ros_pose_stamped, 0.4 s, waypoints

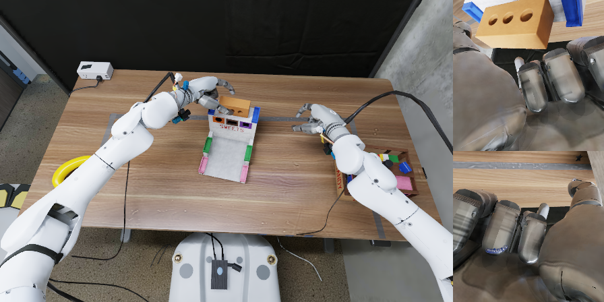R 632 -239 161, 24 36 -90, -88 46 -5, 36, tips -64 -142 230, -62 -188 231, -28 -145 132, -7 -147 129, 13 -153 122. L 660 -7 217, -7 -56 -82, 100 -4 -5, 70, tips -75 129 220, -79 215 219, -33 152 123, -12 153 120, 8 159 113. Camera 157 1 848, 46 0 -89, 1 -100 0
right_pose: {position: {x: 0.6316, y: -0.2393, z: 0.1606}, orientation: {x: -0.509, y: 0.831, z: 0.095, w: 0.203}}
right_gripper: {position: 0.0358}
right_thumb: {thumb_x: -0.0635, thumb_y: -0.1422, thumb_z: 0.2303}
right_index: {index_x: -0.0622, index_y: -0.1884, index_z: 0.2310}
right_middle: {middle_x: -0.0282, middle_y: -0.1452, middle_z: 0.1318}
right_ring: {ring_x: -0.0072, ring_y: -0.1468, ring_z: 0.1291}
right_little: {little_x: 0.0126, little_y: -0.1529, little_z: 0.1221}
left_pose: {position: {x: 0.6599, y: -0.0067, z: 0.2175}, orientation: {x: 0.683, y: 0.667, z: -0.232, w: 0.186}}
left_gripper: {position: 0.0702}
left_thumb: {thumb_x: -0.0749, thumb_y: 0.1293, thumb_z: 0.2195}
left_index: {index_x: -0.0786, index_y: 0.2147, index_z: 0.2189}
left_middle: {middle_x: -0.0326, middle_y: 0.1518, middle_z: 0.1225}
left_ring: {ring_x: -0.0116, ring_y: 0.1533, ring_z: 0.1202}
left_little: {little_x: 0.0083, little_y: 0.1595, little_z: 0.1132}

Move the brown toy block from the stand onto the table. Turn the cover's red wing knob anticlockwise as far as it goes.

right_pose: {position: {x: 0.6285, y: -0.2701, z: 0.1851}, orientation: {x: -0.552, y: 0.824, z: 0.002, w: 0.127}}
right_gripper: {position: 0.0251}
right_thumb: {thumb_x: -0.0611, thumb_y: -0.1467, thumb_z: 0.2292}
right_index: {index_x: -0.0599, index_y: -0.1821, index_z: 0.2298}
left_pose: {position: {x: 0.6787, y: -0.0184, z: 0.2287}, orientation: {x: 0.761, y: 0.631, z: -0.114, w: 0.097}}
left_gripper: {position: 0.0520}
left_thumb: {thumb_x: -0.0720, thumb_y: 0.1364, thumb_z: 0.2197}
left_index: {index_x: -0.0747, index_y: 0.2049, index_z: 0.2201}
